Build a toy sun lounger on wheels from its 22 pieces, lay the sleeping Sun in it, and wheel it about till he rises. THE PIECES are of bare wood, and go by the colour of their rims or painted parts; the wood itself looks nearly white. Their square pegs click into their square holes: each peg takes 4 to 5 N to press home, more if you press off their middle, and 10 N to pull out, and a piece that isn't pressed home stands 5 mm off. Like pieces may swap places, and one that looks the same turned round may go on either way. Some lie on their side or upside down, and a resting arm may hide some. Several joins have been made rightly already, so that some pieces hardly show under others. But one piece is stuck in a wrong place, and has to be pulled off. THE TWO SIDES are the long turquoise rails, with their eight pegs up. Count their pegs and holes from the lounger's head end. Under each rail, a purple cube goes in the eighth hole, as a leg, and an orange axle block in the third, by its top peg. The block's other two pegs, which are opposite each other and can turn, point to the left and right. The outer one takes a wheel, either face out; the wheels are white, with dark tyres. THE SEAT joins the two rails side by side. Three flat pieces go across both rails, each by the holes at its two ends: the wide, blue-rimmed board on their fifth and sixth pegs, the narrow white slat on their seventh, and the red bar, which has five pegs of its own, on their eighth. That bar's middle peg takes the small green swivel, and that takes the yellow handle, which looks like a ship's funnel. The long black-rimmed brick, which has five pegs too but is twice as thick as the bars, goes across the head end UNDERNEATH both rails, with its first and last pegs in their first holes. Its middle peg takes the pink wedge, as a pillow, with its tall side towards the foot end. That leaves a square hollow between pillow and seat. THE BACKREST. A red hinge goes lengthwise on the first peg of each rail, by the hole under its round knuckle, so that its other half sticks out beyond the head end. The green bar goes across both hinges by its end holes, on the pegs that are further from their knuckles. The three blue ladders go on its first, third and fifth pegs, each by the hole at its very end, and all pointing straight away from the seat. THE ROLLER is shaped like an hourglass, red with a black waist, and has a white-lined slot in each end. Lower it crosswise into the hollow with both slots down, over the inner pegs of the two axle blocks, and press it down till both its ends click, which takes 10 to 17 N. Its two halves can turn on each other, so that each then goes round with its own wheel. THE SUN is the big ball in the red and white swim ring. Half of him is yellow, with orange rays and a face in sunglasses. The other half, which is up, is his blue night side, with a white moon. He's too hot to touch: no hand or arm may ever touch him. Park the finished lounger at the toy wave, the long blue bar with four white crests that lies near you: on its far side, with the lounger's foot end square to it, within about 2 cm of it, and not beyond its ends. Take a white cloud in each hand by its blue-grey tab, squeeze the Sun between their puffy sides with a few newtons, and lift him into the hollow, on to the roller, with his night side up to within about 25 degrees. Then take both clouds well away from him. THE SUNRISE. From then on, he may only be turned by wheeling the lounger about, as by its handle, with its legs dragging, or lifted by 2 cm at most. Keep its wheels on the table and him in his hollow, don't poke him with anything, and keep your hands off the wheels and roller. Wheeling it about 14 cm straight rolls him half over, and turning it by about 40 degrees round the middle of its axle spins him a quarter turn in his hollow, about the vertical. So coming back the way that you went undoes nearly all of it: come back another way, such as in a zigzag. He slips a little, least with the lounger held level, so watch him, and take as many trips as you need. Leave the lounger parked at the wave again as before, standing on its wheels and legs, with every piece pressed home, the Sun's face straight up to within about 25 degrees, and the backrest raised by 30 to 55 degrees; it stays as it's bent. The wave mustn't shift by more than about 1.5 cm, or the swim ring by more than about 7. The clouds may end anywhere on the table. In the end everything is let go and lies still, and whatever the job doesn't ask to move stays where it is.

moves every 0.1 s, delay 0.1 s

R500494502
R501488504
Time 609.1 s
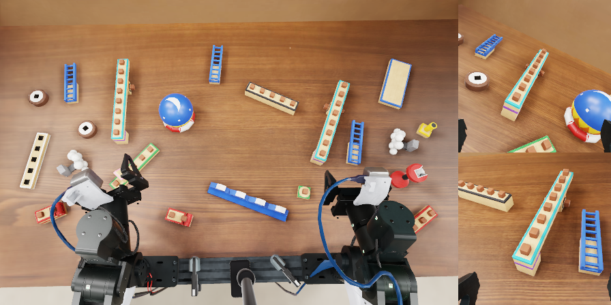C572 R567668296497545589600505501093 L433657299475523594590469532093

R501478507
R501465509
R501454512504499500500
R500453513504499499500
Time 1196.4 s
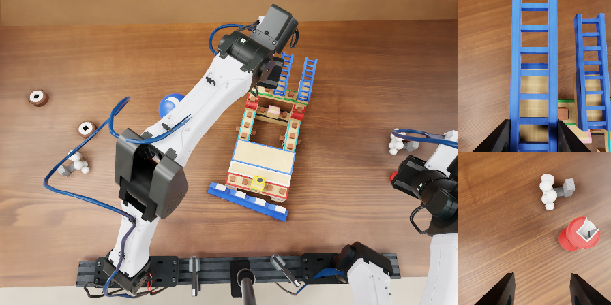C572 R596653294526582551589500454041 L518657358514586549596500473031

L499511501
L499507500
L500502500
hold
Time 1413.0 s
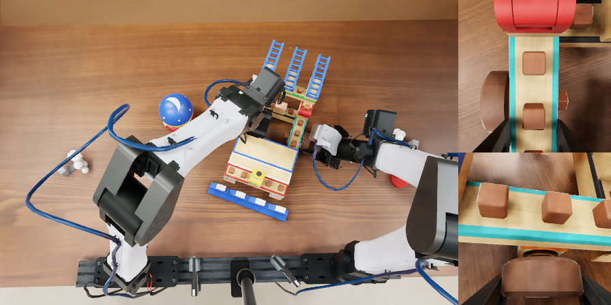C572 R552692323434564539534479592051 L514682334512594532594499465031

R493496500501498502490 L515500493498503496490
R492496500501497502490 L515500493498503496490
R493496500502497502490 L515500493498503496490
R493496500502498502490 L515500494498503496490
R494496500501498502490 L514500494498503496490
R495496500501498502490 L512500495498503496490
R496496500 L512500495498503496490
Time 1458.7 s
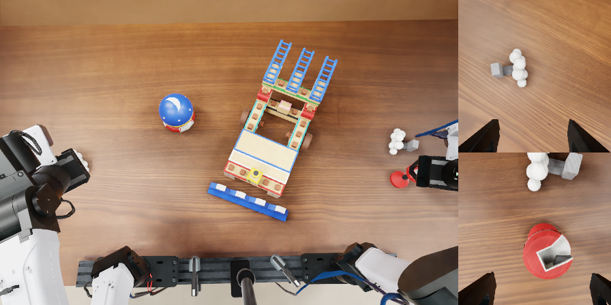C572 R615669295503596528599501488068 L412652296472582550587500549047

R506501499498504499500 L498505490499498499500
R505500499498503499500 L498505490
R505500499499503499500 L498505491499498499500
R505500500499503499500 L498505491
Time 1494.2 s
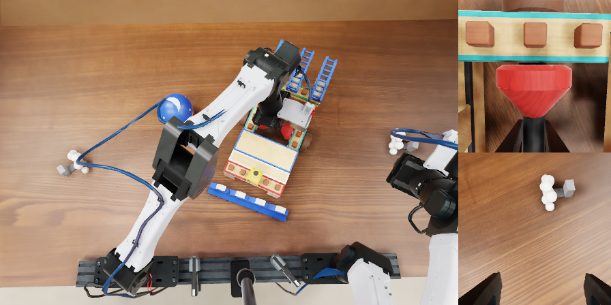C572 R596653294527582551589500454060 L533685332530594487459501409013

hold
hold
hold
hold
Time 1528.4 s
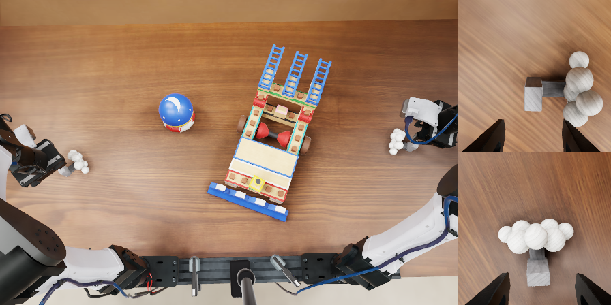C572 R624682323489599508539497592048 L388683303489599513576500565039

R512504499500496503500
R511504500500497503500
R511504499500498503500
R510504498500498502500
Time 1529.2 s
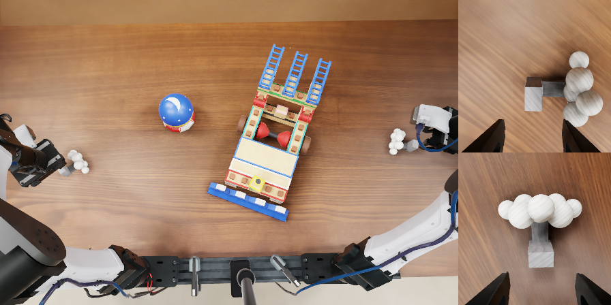C572 R630684320486599507536499593048 L388683303489599513576500565039

R504502501
R503501503
R503501503
R503501502
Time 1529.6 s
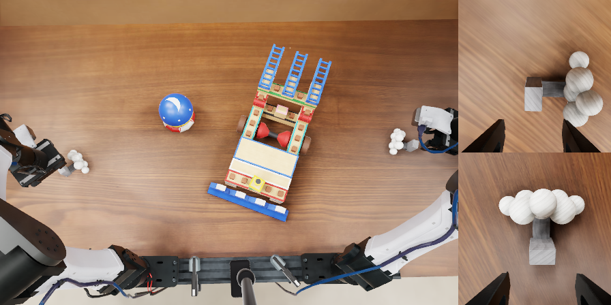C572 R630684320485599507535499594048 L388683303489599513576500565039

R502502501
hold
hold
hold
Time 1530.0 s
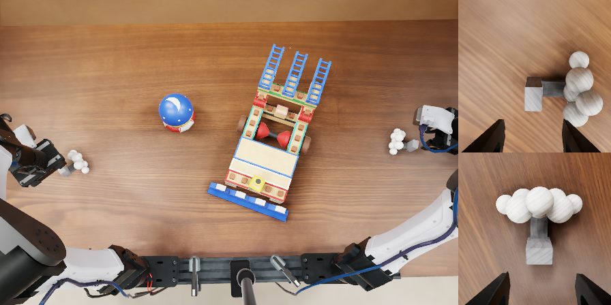C572 R631684321484598507534499594048 L388683303489599513576500565039

hold
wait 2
L500510499499502499500
L500518498499503498500
L500518498499503498500
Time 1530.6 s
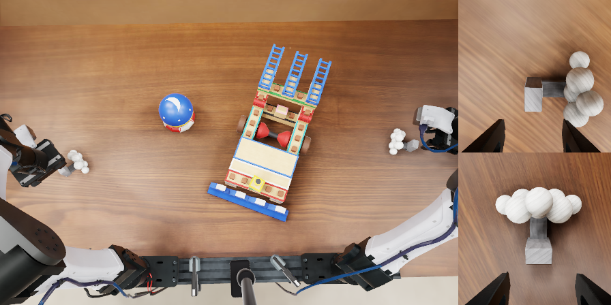C572 R631684321484598507534499594048 L387684303489599513576500565039

L502520496498502498500
L504521496
L506522495498502498500
L507520494498502498500
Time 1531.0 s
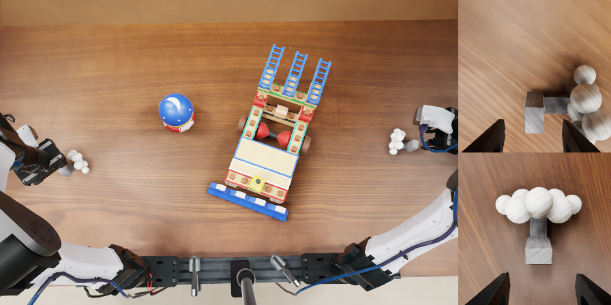C572 R631684321484598507534499594048 L386688304489598513576500564039

L506518494498501498500
L506517494498501498500
L506517494498502498500
L505513495
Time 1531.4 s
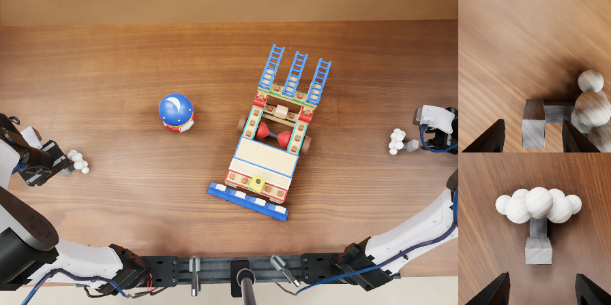C572 R631684321484598507534499594048 L386691305489598513576500564039

L503510497499502499500
L503508497
L503507497
L504506496
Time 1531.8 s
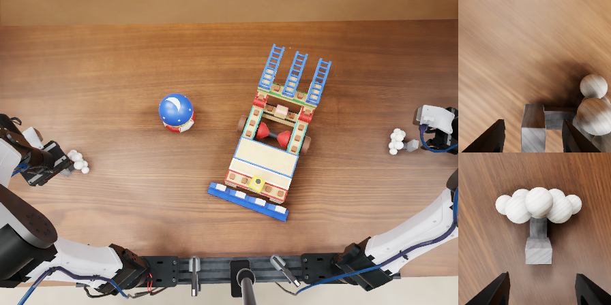C572 R631684321484598507534499594048 L385692305488598513576500564039

L504506496
L504506496
L504506496
L504506495
L504505496
L503503497
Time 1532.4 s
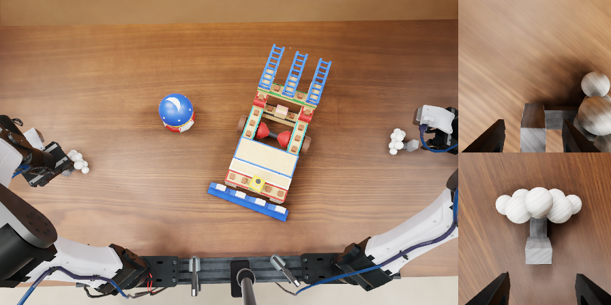C572 R631684321484598507534499594048 L386693305489599513577500564039

L501502499
hold
hold
hold
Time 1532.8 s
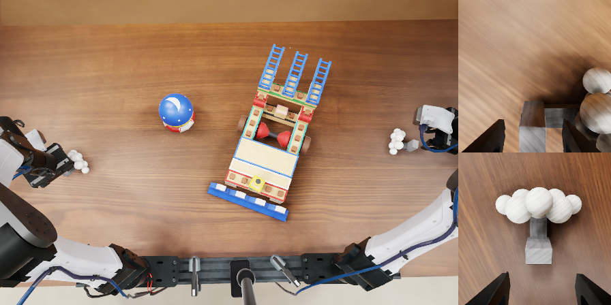C572 R631684321484598507534499594048 L386694304489599512578500563039

L500500500501499500461
L500500500501499500461
L500499499500499500485
L500499499500499500485
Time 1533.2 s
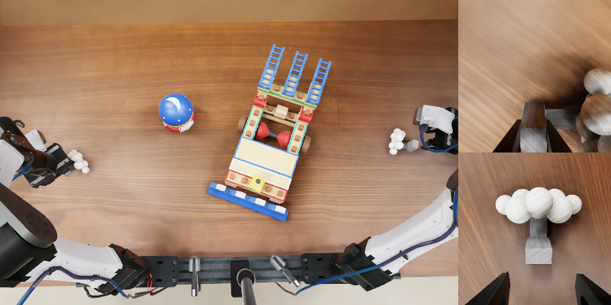C572 R631684321484598507534499594048 L386694304490599513578500563016

L500499500500500500485
L500494500
L500490500
L500481500
L499473501
L495466506503500503490
L490461512506500505490
L488466513506500506490
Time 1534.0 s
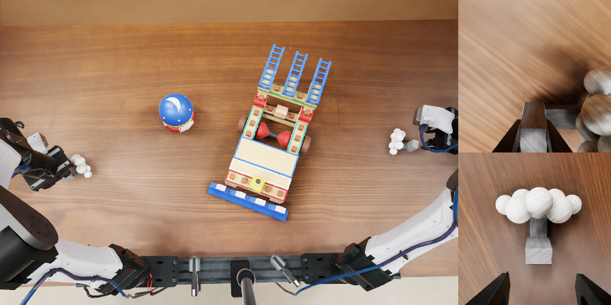C572 R631684321484598507534499594048 L389691301494600508578500563016

L490474512506500505490
L492481510505500504490
L492482509504500504490
L492482509504500504490
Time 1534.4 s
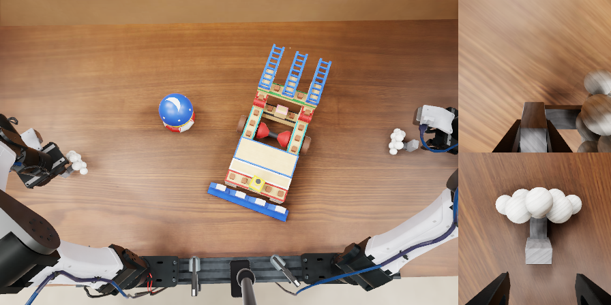C572 R631684321484598507534499594048 L388688302493599509578500563016

L492482509504500504490
L493484508504500504490
L496489504503500503490
L499495502
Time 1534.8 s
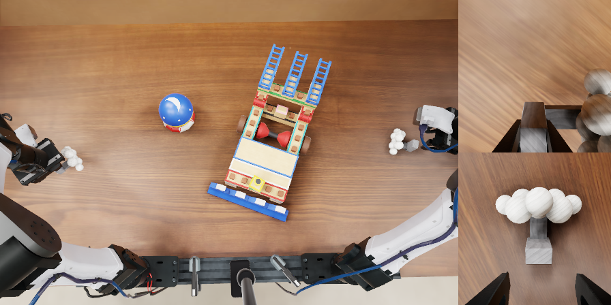C572 R631684321484598507534499594048 L387685304490599512578500563016

hold
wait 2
R496510500499500500500
R492517500498500501500
R490520498497500502500
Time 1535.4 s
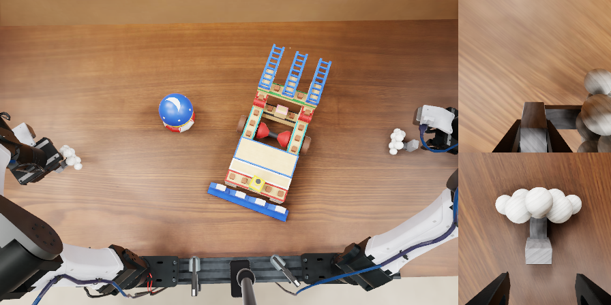C572 R631685321484598507534499594048 L386684304489599513578500563016

R488523496496500502500
R490522498497500501500
R490520498
R490518498
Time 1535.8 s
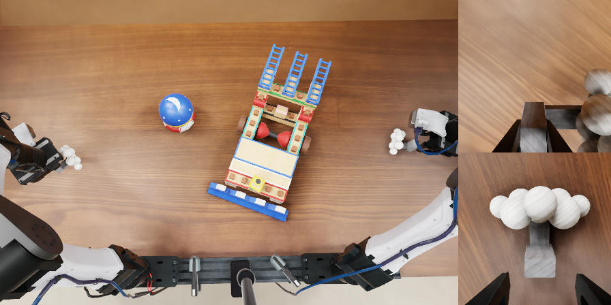C572 R631690321484598507535499594048 L386684304489599513578500563016

R490517497497500502500
R491516497
R491515498
R493511499499500500500
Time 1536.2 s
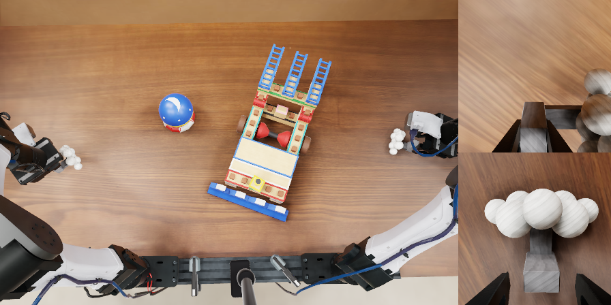C572 R630693321483598506535500594048 L386684304489599513578500563016

R495508500500500499500
R494506500
R493504499
R493504498
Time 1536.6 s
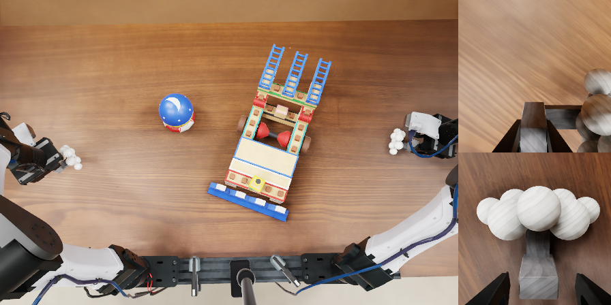C572 R631695321484598507535499594048 L386684304489599513578500563016

R492504499
R493504499
R493504498
R494502499
R497500499
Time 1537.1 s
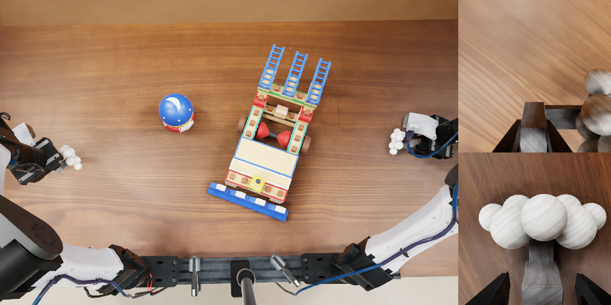C572 R629696321483598506534500594048 L386684304489599513577500563016

R500498500
R501497500
R501497501
R501497501
R500497501
R500497501
R500497501
R500497501
R500497501
R501497501501500500460
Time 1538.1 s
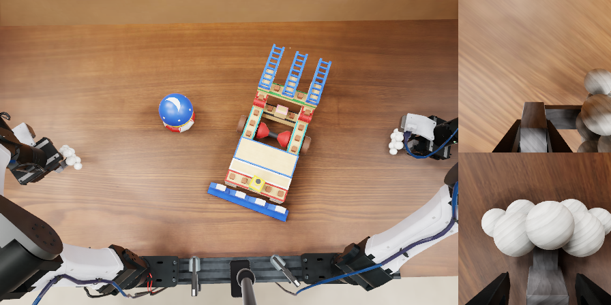C572 R629696321483598505535501594048 L386684304489599513577500563016

R500497501501500500460
R500499500500500500475
R500499500500500500477
R500499500500500500477
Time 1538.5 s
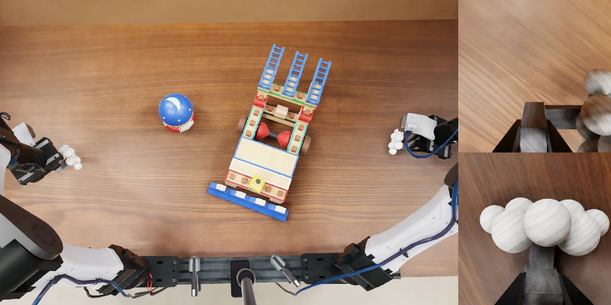C572 R629696321484598506535501594024 L386684304489599513577500563016

R500499500500500500477
R501494500
R502490500
R503482500
R504475501
R506471505503501498490
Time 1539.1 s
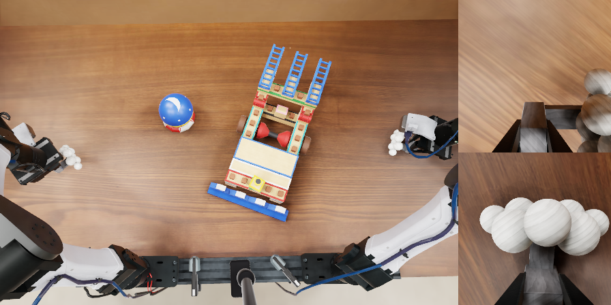C572 R627694319482598504535503594024 L386684304489599513577500563016

R508470506503500497490
R507479505503500498490
R506488505
R505494504
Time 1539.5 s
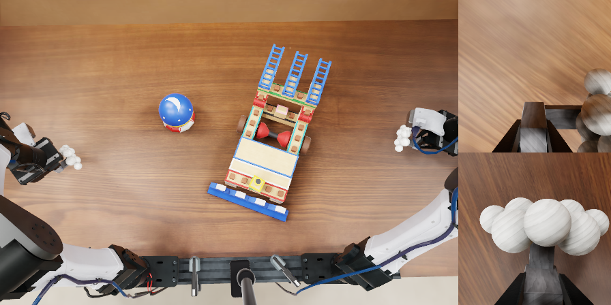C572 R628687320483598505535501594024 L386684304489599513577500563016

R504495504
R505495504
R505495504
R504497503
R502499502
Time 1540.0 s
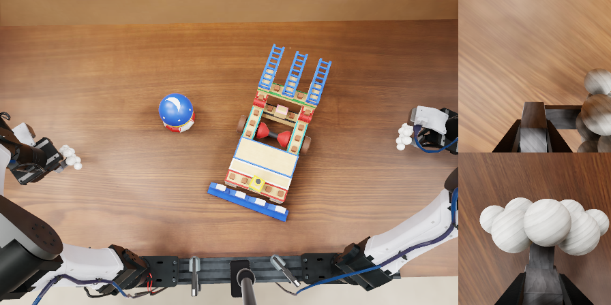C572 R629686321484599506535500594024 L386684304489599513577500563016

R500501500
hold
R500502500
R500502500
R494490505 L503499510500504499490
R488478511 L506497520500509498490
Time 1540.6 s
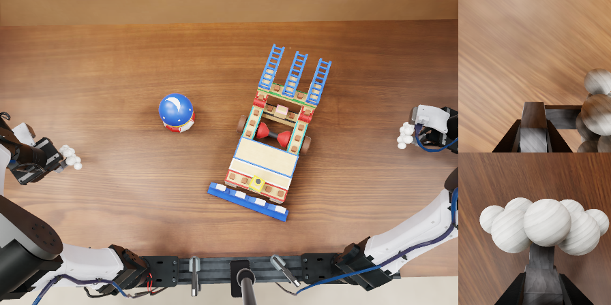C572 R629685321484599506535499594024 L386684304489599513577500563016

R484469517 L509495530500513498490
R480465522502500499490 L510495537501516497490
R478464521502501499490 L513497537500518496490
R485474515503502499490 L509499527500514496490
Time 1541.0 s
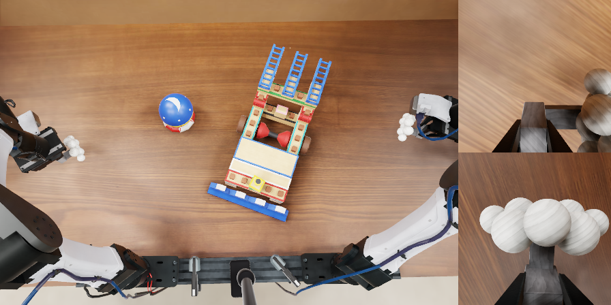C572 R624676325483598505532501595024 L389682312492599514584499555016

R484474516503503498490 L511499527501514496490
R479472516502503499490 L513498529501515496490
R474466521503502499490 L516498535501518496490
R481475517503502499490 L513500528501514496490
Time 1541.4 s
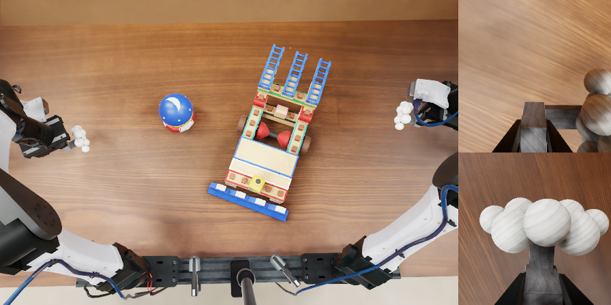C572 R618668330484599505532500595024 L392680319496599515590497544016

R482477518504503499490 L514501527501514496490
R478477519504503499490 L517500528500515496490
R475474524505503499490 L521499534501518495490
R479482519504503499490 L517501526501514496490
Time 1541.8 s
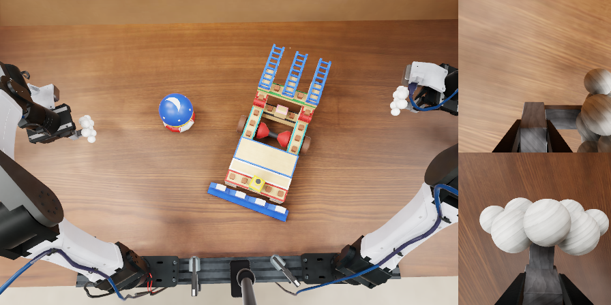C572 R612659336486599509532495595024 L396679327500599515595495531016

R479486521504503500490 L517502525501514496490
R478487522505503500490 L520502525500515496490
R475483528507503499490 L525501532501518495490
R479493521504503501490 L520502524501514495490
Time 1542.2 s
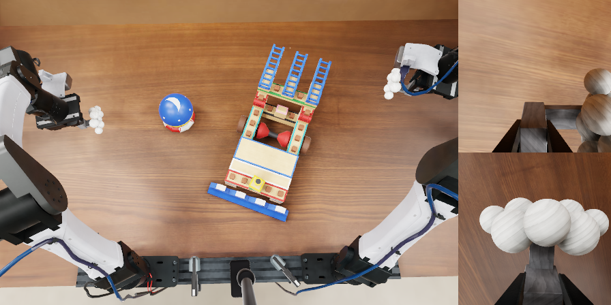C572 R606651343489598517532487594024 L402678334504599515598493519016

R475496517502503502490 L521502523501514495490
R470498515501503503490 L523503524500515495490
R464495517502503503490 L529503529501518495490
R471498514501502503490 L523504522501514496490
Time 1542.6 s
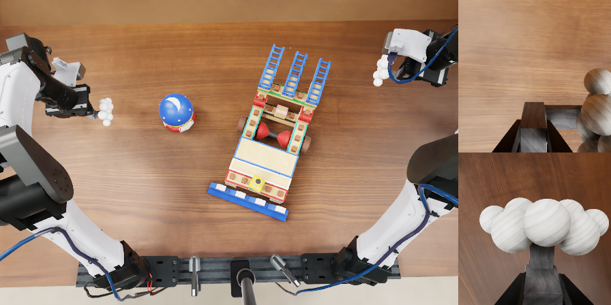C572 R597647349490597522531482593024 L408677341509598515599490506016

R469499510500503504490 L524504520501514495490
R465500508499503504490 L526503521500515495490
R460500507499503504490 L531504525500517495490
R468499505499502503490 L526506520500514495490
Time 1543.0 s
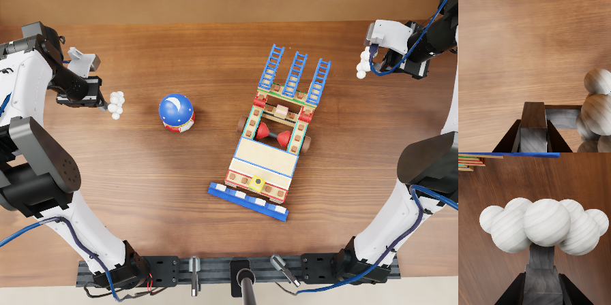C572 R587645352488596523531481593024 L415677347513598514599488493016

R467498503499503504490 L526506518501514495490
R464497502499503504490 L527506517501514495490
R459496502499503504490 L532506519501516495490
R466496501500502504490 L528507515500513495490
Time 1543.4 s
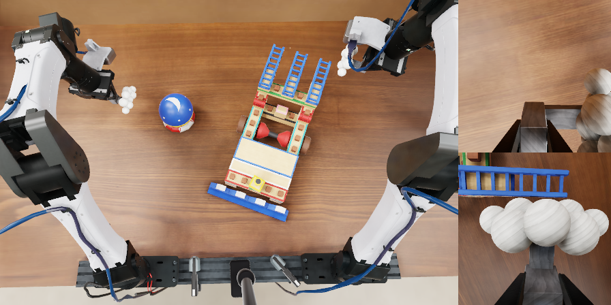C572 R576645353485596522531483594024 L422677352517598513597486481016

R466496500499503504490 L524512511500511495490
R463497498498503504490 L520517509500509496490
R459497498498503504490 L522521508499509496490
R467498499499503504490 L519519507499508496490
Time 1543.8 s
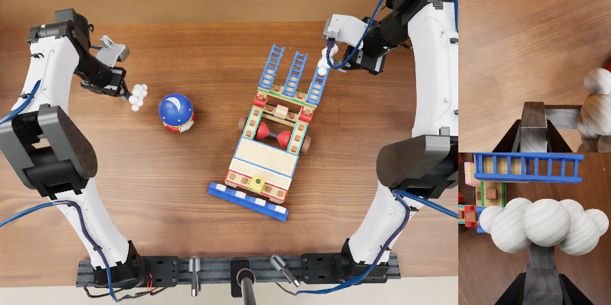C572 R564644353482596521531486594024 L428679355520597512595484472016

R467501498498503504490 L516521503499506496490
R464503496497503504490 L511522502499504496490
R458504494496503504490 L511526498497503497490
R466504495497502503490 L511522496497503497490
